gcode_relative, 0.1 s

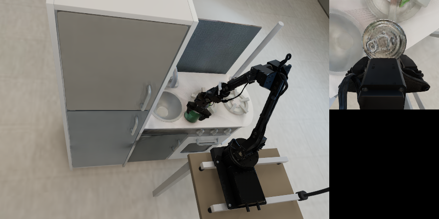R 220 62 82, 9 -8 -99, -57 -82 1, 48. Camera -203 501 898, 45 -32 -83, -15 -95 28

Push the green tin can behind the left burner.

G91 G1 X-0.9 Y0.6 Z-0.4
